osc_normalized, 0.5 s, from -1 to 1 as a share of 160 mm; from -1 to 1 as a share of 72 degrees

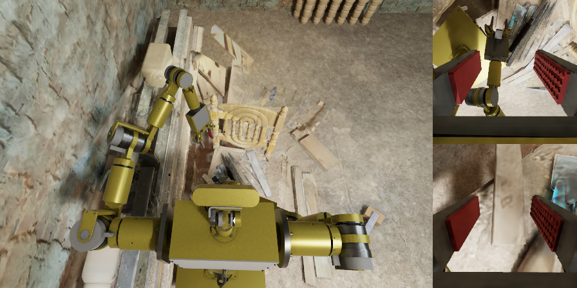R 407 63 38, 34 37 -87, 67 -74 -5, 55. L 460 82 461, -16 -21 -97, 79 -61 0, 57. Camera -151 12 1445, 52 2 -86, 3 -100 -1

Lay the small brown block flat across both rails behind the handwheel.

[0.005, -0.002, -0.054, 0.000, -0.002, 0.006, 0.64, 0.000, 0.000, 0.000, 0.000, 0.000, 0.000, -0.39]
